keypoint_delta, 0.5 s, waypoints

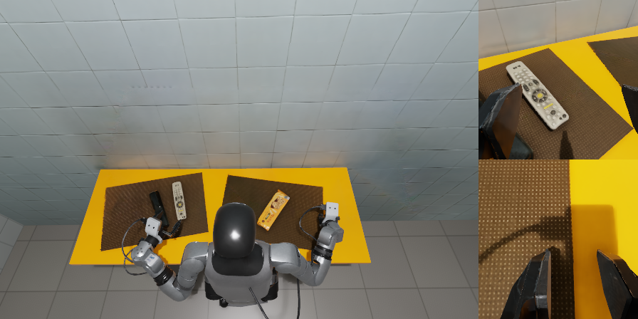R 360 1091 382, 11 75 65, 99 -1 -15, 35. L -288 971 336, 40 27 88, 91 -3 -40, 80. Camera 1123, -1 85 53, 100 2 0

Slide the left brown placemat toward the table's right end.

R500522500504500499496500501 L545501526508517483512519493
